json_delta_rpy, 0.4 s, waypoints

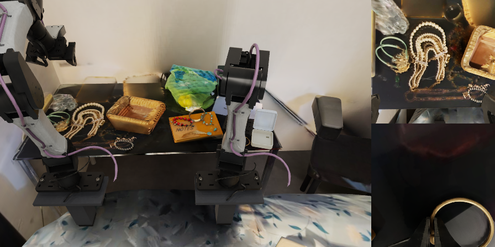R 226 -314 14, 23 -8 -97, -35 -94 0, 4. L 275 296 315, 46 1 -89, 2 -100 0, 90. Camera -490 -121 713, 75 1 -66, 0 -100 -1

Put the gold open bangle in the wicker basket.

{"right": {"position": {"x": 5.0, "y": 13.5, "z": 126.8}, "rotation": {"roll": 0.8, "pitch": 0.3, "yaw": 1.9}, "grip": 0.00}}
